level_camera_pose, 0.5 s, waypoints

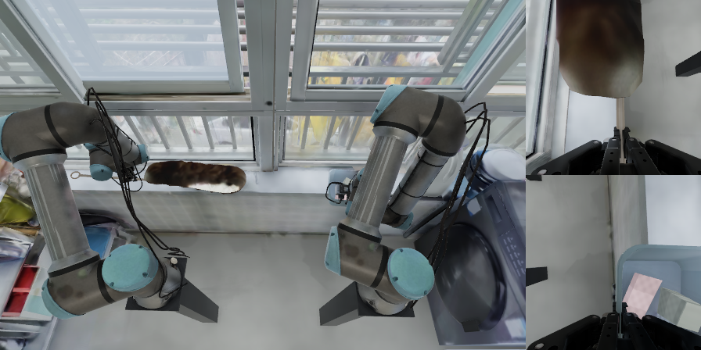R 372 1218 585, 1 99 14, 9 -14 99, 4. L -649 1207 714, 14 99 1, 1 1 -100, 6. Camera 1310, -2 86 52, 100 2 0
R593804396501599514509486599004 L338802428514599501501501400006

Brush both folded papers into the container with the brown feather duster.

R596804401501599515511485598000 L329807430511599500500500400000
